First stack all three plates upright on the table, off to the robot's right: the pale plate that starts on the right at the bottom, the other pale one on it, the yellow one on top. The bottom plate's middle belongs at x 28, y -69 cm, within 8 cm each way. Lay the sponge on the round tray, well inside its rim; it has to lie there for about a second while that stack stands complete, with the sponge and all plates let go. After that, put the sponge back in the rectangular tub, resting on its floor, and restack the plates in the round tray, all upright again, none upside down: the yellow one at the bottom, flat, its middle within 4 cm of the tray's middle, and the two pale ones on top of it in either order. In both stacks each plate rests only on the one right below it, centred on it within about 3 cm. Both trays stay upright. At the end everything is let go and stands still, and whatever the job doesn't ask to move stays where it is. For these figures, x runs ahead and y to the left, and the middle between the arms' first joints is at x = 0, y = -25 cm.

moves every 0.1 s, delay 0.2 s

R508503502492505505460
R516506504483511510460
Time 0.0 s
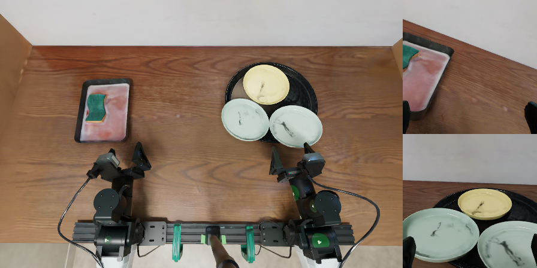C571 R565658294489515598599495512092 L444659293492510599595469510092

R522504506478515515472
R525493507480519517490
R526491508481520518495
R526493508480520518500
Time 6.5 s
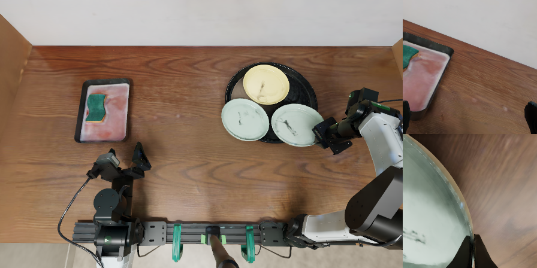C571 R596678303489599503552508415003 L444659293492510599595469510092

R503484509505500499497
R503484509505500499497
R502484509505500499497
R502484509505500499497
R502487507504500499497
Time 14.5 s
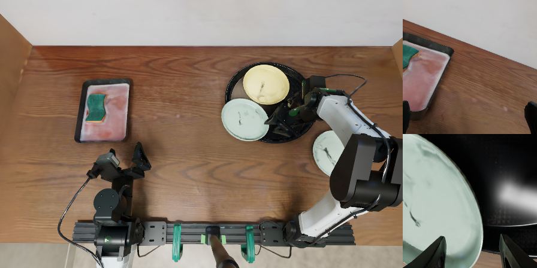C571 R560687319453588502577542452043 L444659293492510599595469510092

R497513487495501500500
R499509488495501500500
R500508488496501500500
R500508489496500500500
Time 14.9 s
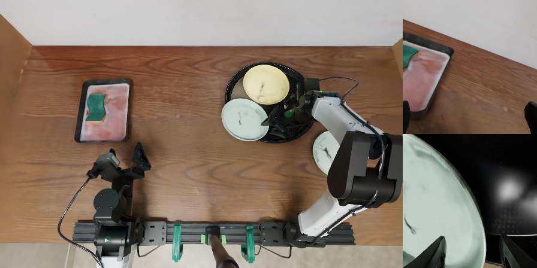C571 R559689319453588502577542452043 L444659293492510599595469510092

R500508488496500500500
R501506491497500500500
R501504494
R501502497
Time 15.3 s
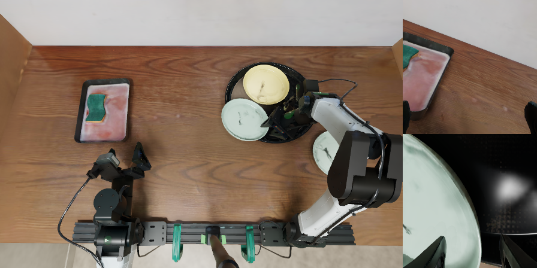C571 R559691317453588500577541450043 L444659293492510599595469510092

R501501498
hold
hold
hold
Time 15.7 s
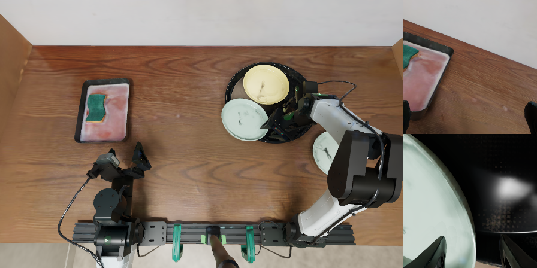C571 R559691317453588499577541450043 L444659293492510599595469510092

hold
R501500500500500500460
R501500500500500500460
R500500500500500500479
hold
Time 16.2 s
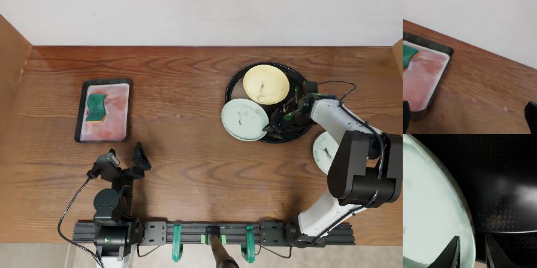C571 R559691317453588499577540450002 L444659293492510599595469510092

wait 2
R500498501
R500496503
R500491505
R500486508
R500476511
R500467515504500499498
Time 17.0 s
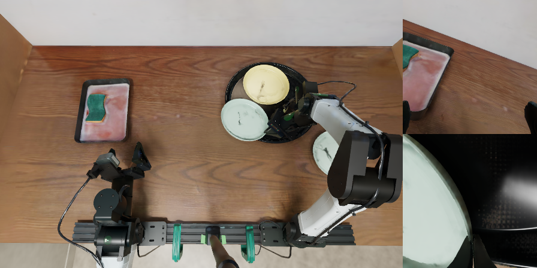C571 R558690315452588497576539449002 L444659293492510599595469510092

R500472517505500499498
R500479516506500499498
R500484513506500499498
R500486511505500499498
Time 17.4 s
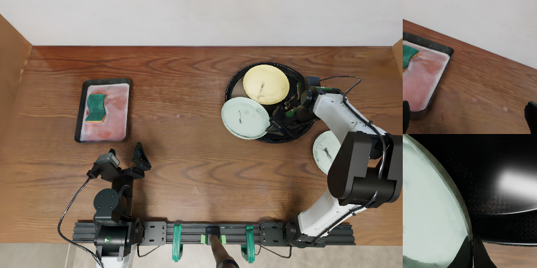C571 R559686316453588495576538448002 L444659293492510599595469510092

R499486511505500500498
R499487509505500500498
R499491506504500500498
R498492503
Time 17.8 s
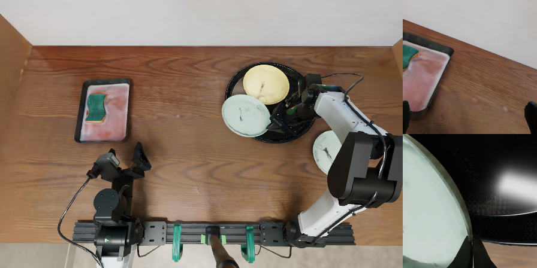C571 R559685318453588497577539449002 L444659293492510599595469510092

R499494502
R499496502
R500498501
hold
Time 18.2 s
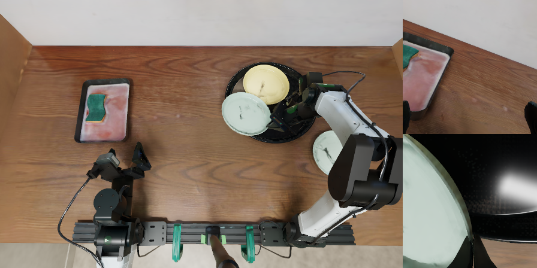C571 R559683319453588499577540450002 L444659293492510599595469510092

hold
R510494494500502499498
R521488488500504499498
R541485477501508497498
R558487468502511495498
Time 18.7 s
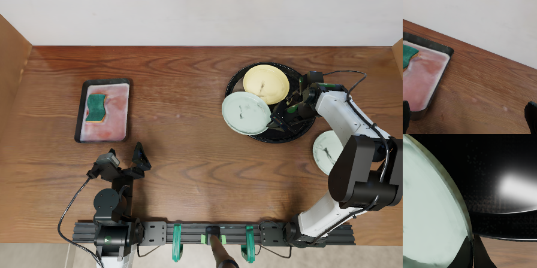C571 R559680318453589499576540449002 L444659293492510599595469510092

R567498457501512494498
R568507453500511494498
R568513451498510494498
R567515451498509494498
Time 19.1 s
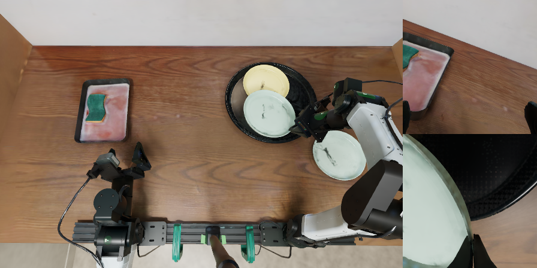C571 R580674309458590512568540438002 L444659293492510599595469510092

R566514451499508494498
R564514451499507495498
R563514451499506495498
R562514451499506495498
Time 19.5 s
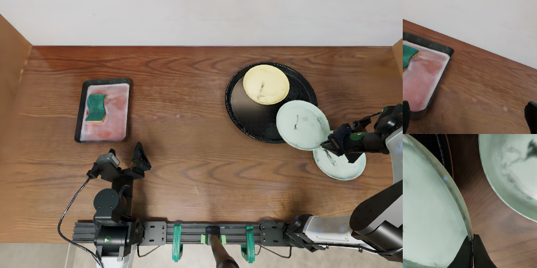C571 R604675295467592521559537428002 L444659293492510599595469510092

R561517453499507496498
R562520456499508496498
R544531469498503498498
R526541481
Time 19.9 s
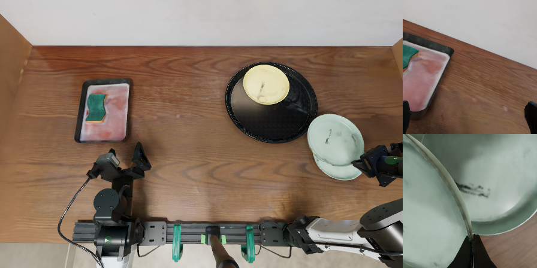C571 R625676280476594526549535420002 L444659293492510599595469510092

R510539491498497502498
R499535493497497504498
R494532493497498505498
R494530493497499505498
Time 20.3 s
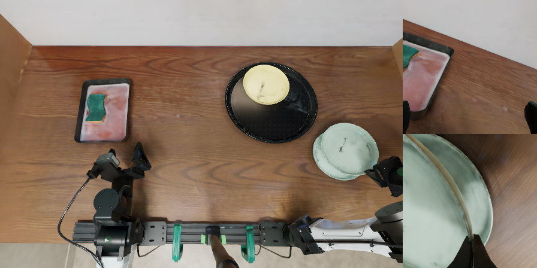C571 R634683278481594527551533421002 L444659293492510599595469510092

R492527492497499506498
R491524492496499506498
R491521492497499506498
R492520492497499505498
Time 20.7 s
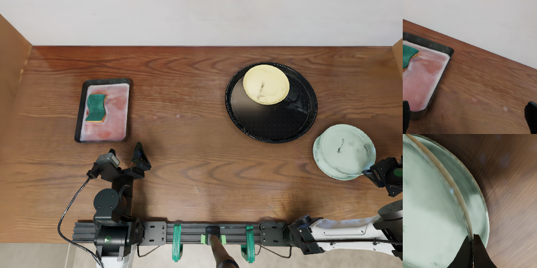C571 R635686278481594527551533421002 L444659293492510599595469510092

R492519492497499505498
R492519492497499505498
R493516492497499505498
R497509495
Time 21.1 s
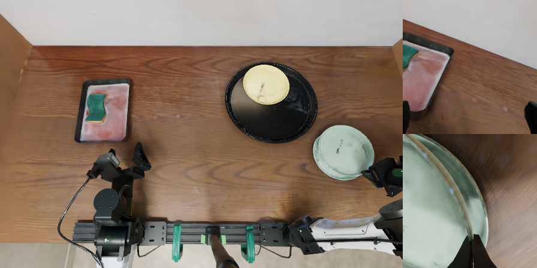C571 R634688278478594526551534421002 L444659293492510599595469510092

R499504497
hold
hold
hold
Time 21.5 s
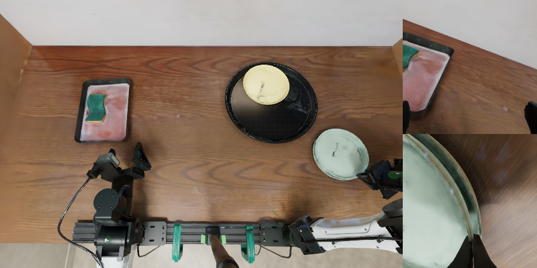C571 R633691276476594524551534421002 L444659293492510599595469510092

hold
R500499500500501500540
R500499500500501500540
R500499500500501500526
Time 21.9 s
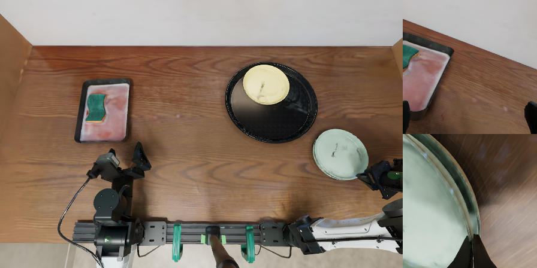C571 R633691276476594524551534420009 L444659293492510599595469510092

hold
R502486499
R504472498
R501453508
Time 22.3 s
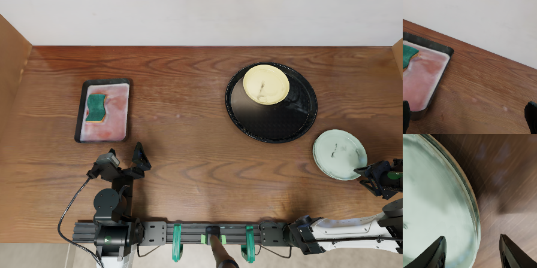C571 R632691276476594524550534420043 L444659293492510599595469510092

R502437521503500494500
R486446540504500492500
R469463557504500493500
R455480563502502498500
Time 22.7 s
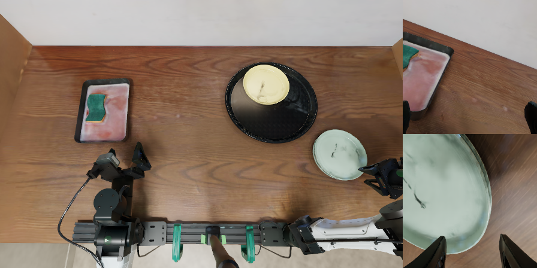C571 R630678279474594523550533420043 L444659293492510599595469510092

R451488562501505500500
R449490559500507501500
R448491558500507501500
R450492558500508500500
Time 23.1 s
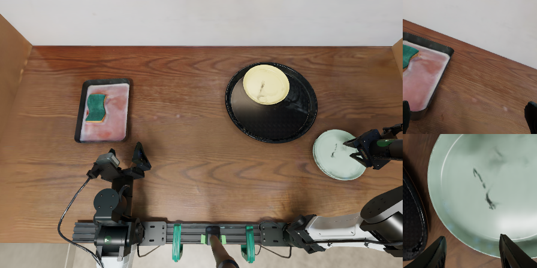C571 R614675301475594524555534424043 L444659293492510599595469510092

R453493560500508500500
R455497563500508500500
R456502563499508500500
R457506560499508499500
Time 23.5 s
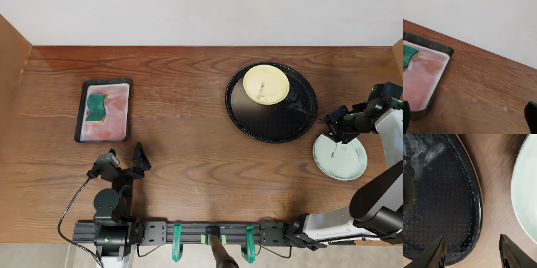C571 R595675320475594524555534424043 L444659293492510599595469510092

R459508559500507499500
R469507547501507498500
R478505537501506498500
R490499523501505498500
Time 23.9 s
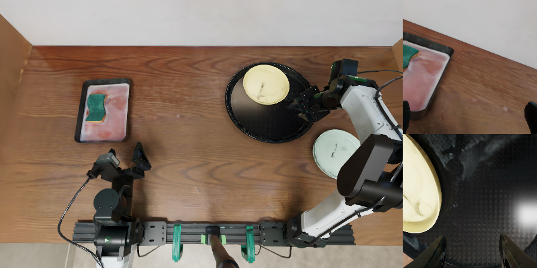C571 R580679337474594523553534422043 L444659293492510599595469510092

R497495516502504498500
R500493511502503498500
R500493510502502498500
R500493510502501498500
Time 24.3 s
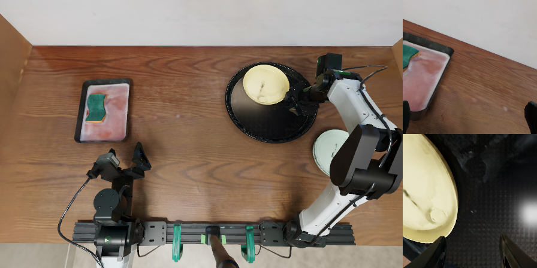C571 R577681340475594523550533420043 L444659293492510599595469510092

R500494510502501498500
R499496506
R499499503
hold
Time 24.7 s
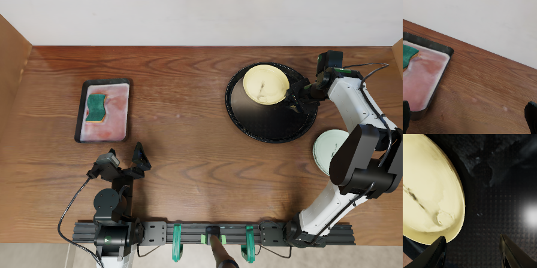C571 R578679343476594525549534420043 L444659293492510599595469510092

hold
hold
hold
R497509503500499499500
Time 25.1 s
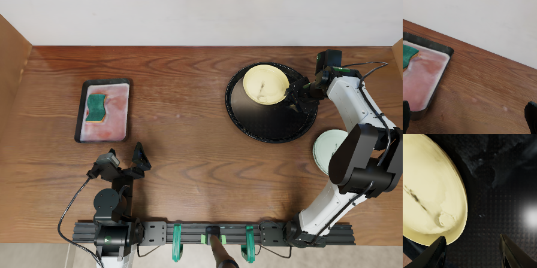C571 R578679343477594525549533420043 L444659293492510599595469510092

R495519507
R494527510501500498500
R494532508
R495529503
R496529498496501499500
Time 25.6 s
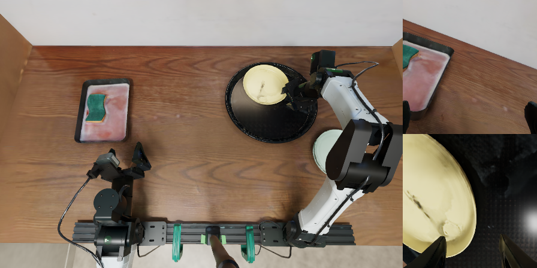C571 R576684349479593529551536422043 L444659293492510599595469510092

R496526497496500500500
R496524498
R498517497
R499511496
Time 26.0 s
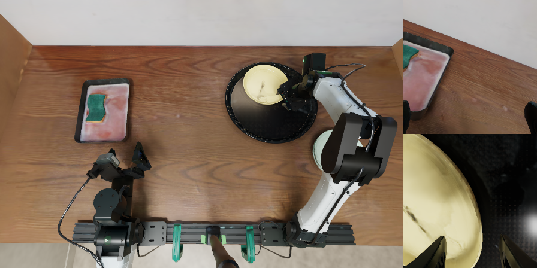C571 R575690350479594527551534421043 L444659293492510599595469510092

R500506496
R500505496
R500505496
R500505495
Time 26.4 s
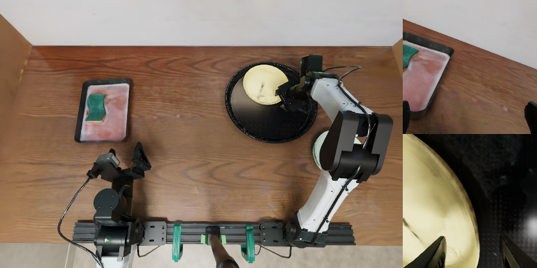C571 R574693350479594526551534421043 L444659293492510599595469510092

R500505495
R500504496
R500502497
hold
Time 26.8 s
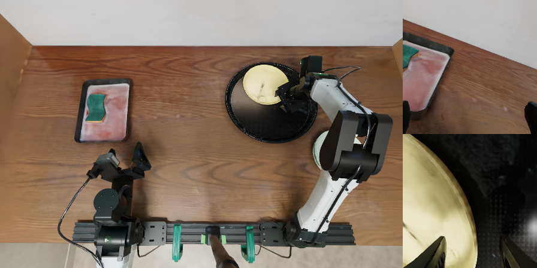C571 R574694350479594526551533421043 L444659293492510599595469510092

hold
hold
hold
R500499501501500500460
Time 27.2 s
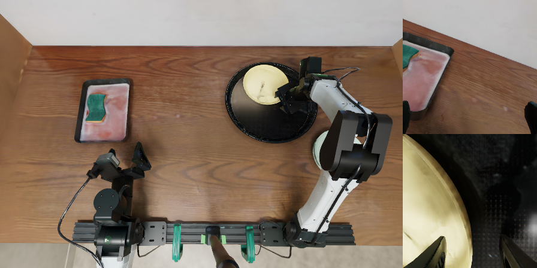C571 R574694349479594525551533420043 L444659293492510599595469510092

R500499501501500500460
R500499500500500500480
hold
hold
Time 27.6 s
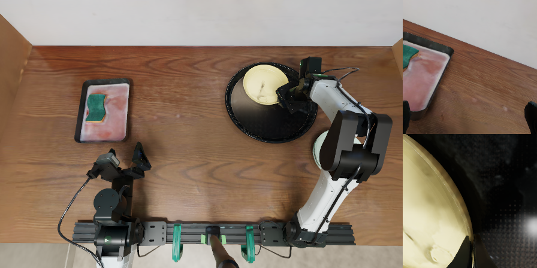C571 R574694349479594526551533420003 L444659293492510599595469510092

hold
R500497501
R500494503
R500490505
R501484508
R501476510
R501469513503500499497
R501467514505500499498
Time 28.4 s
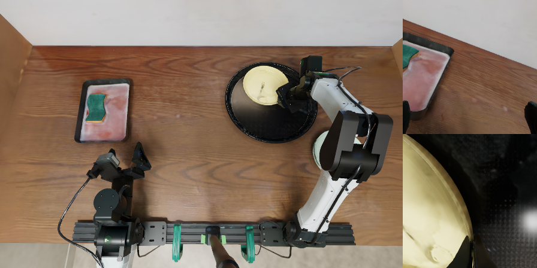C571 R574692348479595522550530419003 L444659293492510599595469510092

R501467513505500499498
R500473511505500500498
R500476512506500500498
R500479511506500500498
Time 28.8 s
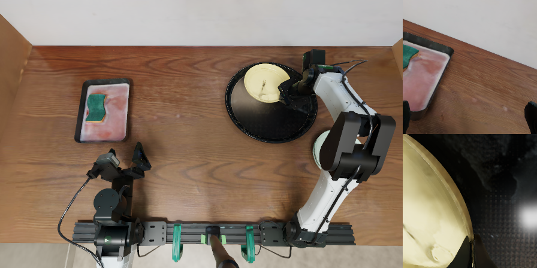C571 R574688349479595521550529419002 L444659293492510599595469510092

R500479511506500500498
R500480511506500500498
R500479511506500500498
R499482509505500500498
R499486505504500500498
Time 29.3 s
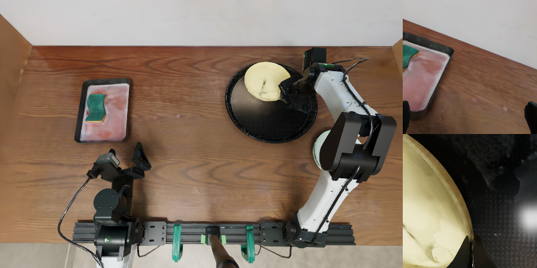C571 R574686350479595522550530419002 L444659293492510599595469510092

R499490502
R499493501
R499497501
R500501500
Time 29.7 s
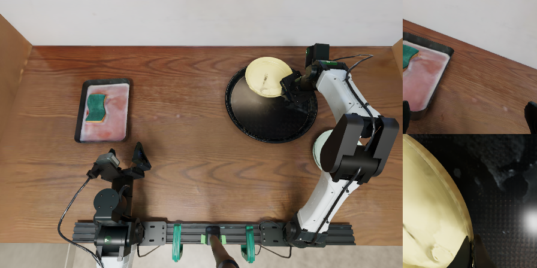C571 R574682352480594526550533420002 L444659293492510599595469510092

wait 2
R507495490
R515490480499499500498
R529485461
R541486446497499500498
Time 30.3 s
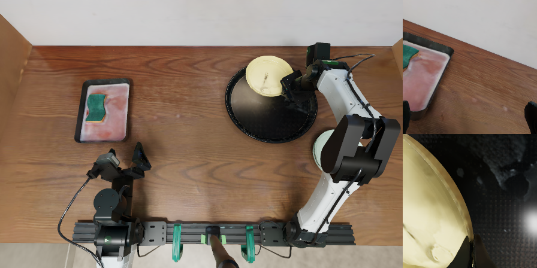C571 R575681351480594527550533420002 L444659293492510599595469510092

R549495435496499500498
R548502433496497500498
R544508431495495501498
R542510431495494502498
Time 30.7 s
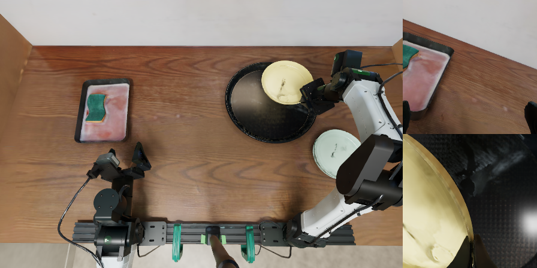C571 R591673333483595527548532418002 L444659293492510599595469510092

R542510431496494502498
R541509432497493502498
R540508433498493502498
R538508434498492502498
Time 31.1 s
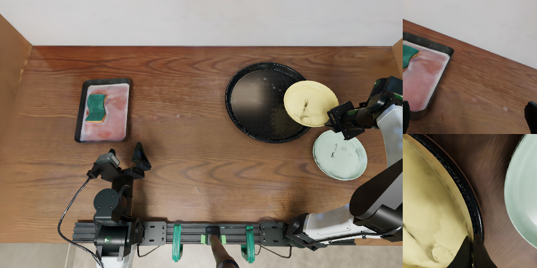C571 R608672311483596524546529416002 L444659293492510599595469510092

R538509434498492503498
R537509434499491503498
R537512436499491503498
R537513439500491502498
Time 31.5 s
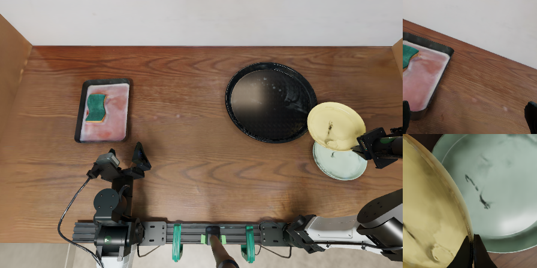C571 R624672289483596521545526415002 L444659293492510599595469510092

R526526458500491503498
R516538476501491503498
R505539491500492504498
R494537494499494506498
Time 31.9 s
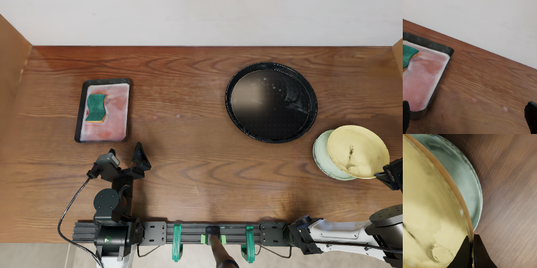C571 R637674273486597521548525416002 L444659293492510599595469510092

R492533495499497507498
R492531496499498507498
R491527495499499508498
R490523495498499508498
